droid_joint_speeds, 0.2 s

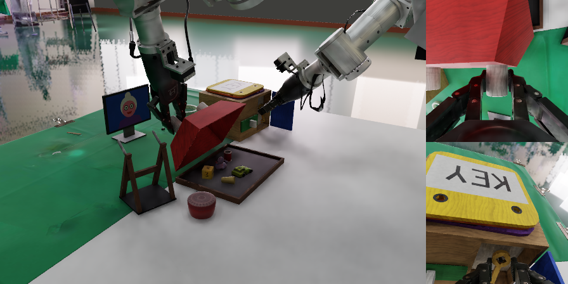R joints 36 36 -169 83 -28 -65 -175, 434 -307 77, 71 -31 -63, -17 -95 27, 27. L joints -75 -11 135 -32 -63 73 94, 507 83 133, 7 -35 -94, 19 93 -33, 31. Camera -96 820 501, 50 -76 -40, -84 -55 0

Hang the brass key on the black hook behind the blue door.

[-0.03, -0.06, 0.11, -0.12, -0.03, 0.10, -0.06, 1.00, 0.00, 0.00, 0.00, 0.00, 0.00, 0.00, 0.00, 1.00]
